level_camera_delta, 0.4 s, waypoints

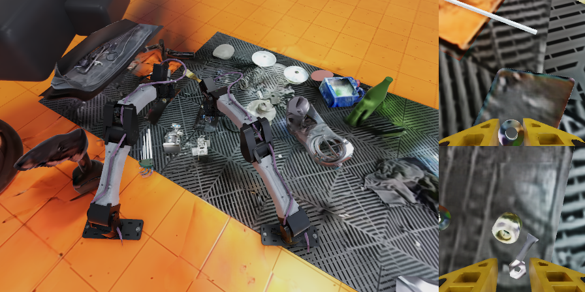R -2 832 719, -1 88 48, 100 -1 3, 23. L -240 817 836, 1 73 68, 100 0 -1, 17. Camera 848, 2 84 54, 100 -2 0

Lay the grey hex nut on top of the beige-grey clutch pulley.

R503505500499501500499 L501502498499500500493
